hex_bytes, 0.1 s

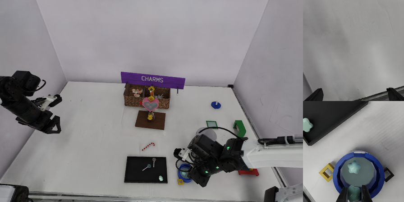R 167 653 306, -30 94 19, 58 2 81, 16. L -379 512 417, 9 97 24, 94 0 -35, 84. Camera 691, 1 67 75, 100 -2 0

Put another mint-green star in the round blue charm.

800800800800800800E0C80080080080080080018E
